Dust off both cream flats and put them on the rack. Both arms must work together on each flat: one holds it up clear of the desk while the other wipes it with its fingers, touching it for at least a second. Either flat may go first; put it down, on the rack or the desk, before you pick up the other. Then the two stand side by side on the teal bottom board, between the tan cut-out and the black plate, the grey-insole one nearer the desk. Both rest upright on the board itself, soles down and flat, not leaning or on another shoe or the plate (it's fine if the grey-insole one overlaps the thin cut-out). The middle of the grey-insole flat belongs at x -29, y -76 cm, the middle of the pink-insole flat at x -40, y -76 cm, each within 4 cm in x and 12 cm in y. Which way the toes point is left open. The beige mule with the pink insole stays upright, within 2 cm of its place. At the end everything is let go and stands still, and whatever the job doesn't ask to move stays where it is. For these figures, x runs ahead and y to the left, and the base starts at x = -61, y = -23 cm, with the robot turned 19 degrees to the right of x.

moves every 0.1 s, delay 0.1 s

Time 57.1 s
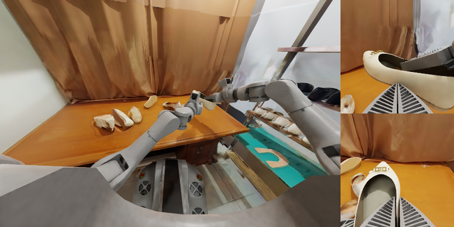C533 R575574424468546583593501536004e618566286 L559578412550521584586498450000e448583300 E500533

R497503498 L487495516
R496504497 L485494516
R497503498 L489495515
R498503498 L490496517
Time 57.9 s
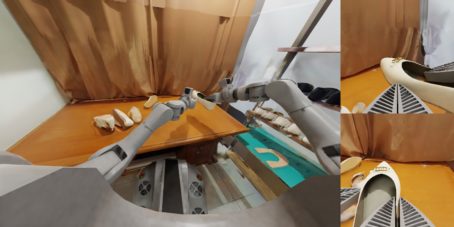C533 R575574424468546583593501536004e618566286 L551575424549521585587498450000e445578305 E500533

R497502499 L497495515
R498501499 L499495510
R499501499 L500496508
L502497507
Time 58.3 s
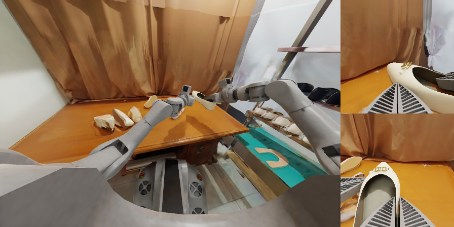C533 R574575424467546582593501537004e618566286 L549574430548521585587499451000e445575308 E500533

L502497506
L502497505
L501497503
L501497503
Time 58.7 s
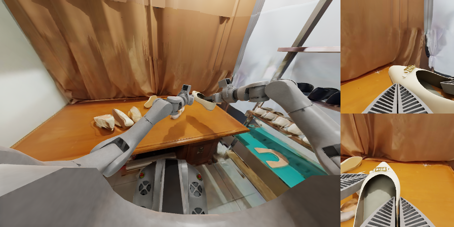C533 R574575423467547582593501537004e618566286 L549573433548521585587498451000e445574309 E500533

L501497504
L502497505
L502498503
L502498501
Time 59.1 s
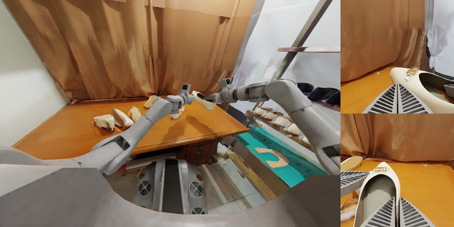C533 R574575423467547582593501537004e618566286 L549573435548521585587498451000e446573310 E500533

L502498500
L502499499
L502499499
L500500500500500500500
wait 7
L493499489
L486498478
L476500463
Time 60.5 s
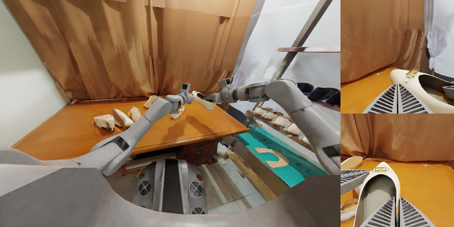C533 R574575423467547582593501537005e618566286 L548572434549520585587498451000e445573310 E500533

L468502453
L468504452
L471505455
L478505465
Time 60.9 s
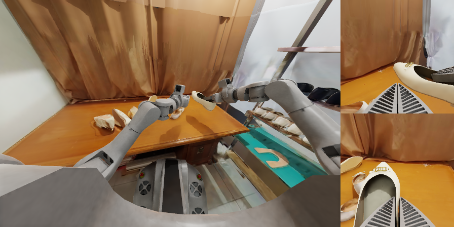C533 R574575423467547582593501537005e618566286 L536569416549520585587498451000e434581298 E500533

L484505475
L491505487
L496505495
L498504498
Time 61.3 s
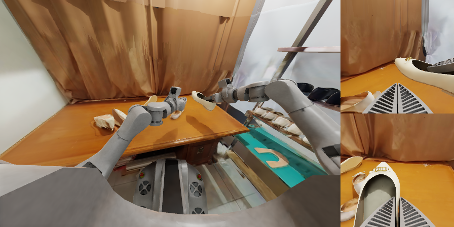C533 R574575423467547582593501537005e618566286 L531569408549520585587498451000e429584291 E500533

L499502499
hold
hold
hold
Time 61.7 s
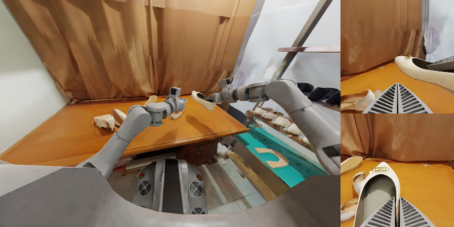C533 R574575423467547582593501537005e618566286 L531570407549521585587498451000e429584291 E500533

hold
R498501501e498503500
R495503502502502501496e492512497
R494507502505505502496e483525492
R497508501507509504496e473537485
R504513496506514506496e464544478
